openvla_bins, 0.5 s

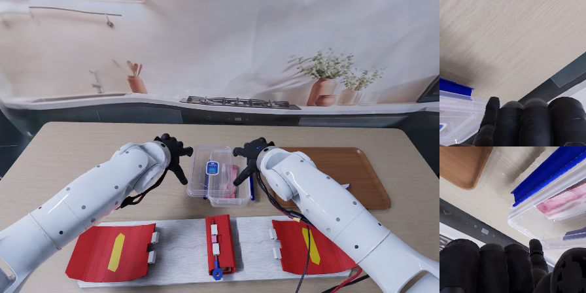R 89 72 773, -33 64 69, 3 74 -67, 90, tips -42 -98 208, -34 -212 200, -10 -146 111, 0 -145 100, 18 -139 91. L -142 67 771, 25 66 71, 6 -75 66, 89, tips -24 90 211, -14 202 208, -2 137 116, 12 137 103, 26 136 94. Camera 698, 0 -69 -72

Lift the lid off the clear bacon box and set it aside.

73 131 125 128 128 128 241 128 128 128 128 128 128 128 128 128 128 128 128 128 128 128 72 132 124 128 125 127 233 128 128 128 128 128 128 128 128 128 128 128 128 128 128 128
